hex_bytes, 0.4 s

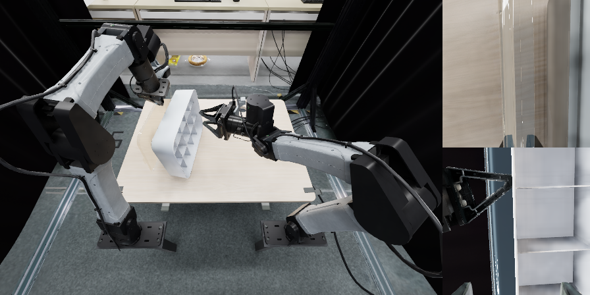R -46 400 394, -90 15 41, 14 99 -4, 45. L -216 412 484, 0 96 27, 99 3 -14, 8. Camera 647, 1 82 57, 100 -1 0

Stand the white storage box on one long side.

8008008008008008008897E2814874800800800FFF
